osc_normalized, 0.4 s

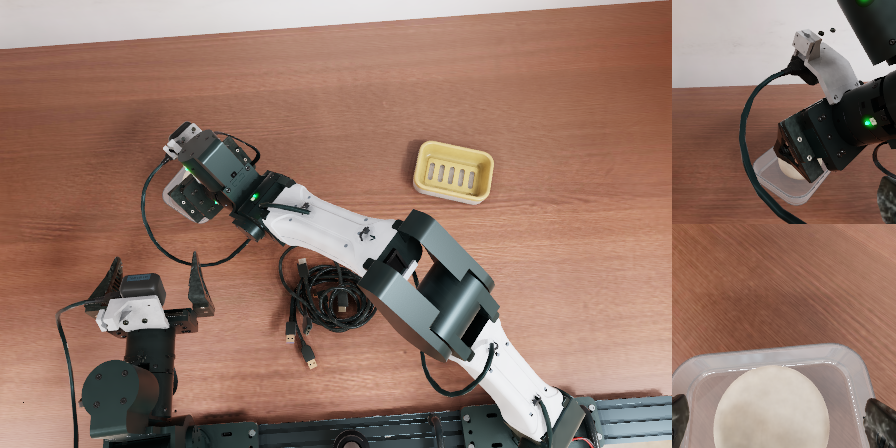R 425 234 64, 54 55 -63, 71 -70 0, 84. L 244 259 167, 99 3 -11, 2 -100 -5, 96. Camera 72 30 786, 32 -2 -95, -7 -100 0

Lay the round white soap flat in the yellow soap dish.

[-0.017, 0.012, -0.053, -0.020, 0.019, 0.004, -0.73, 0.000, 0.000, 0.000, 0.000, 0.000, 0.000, -0.99]
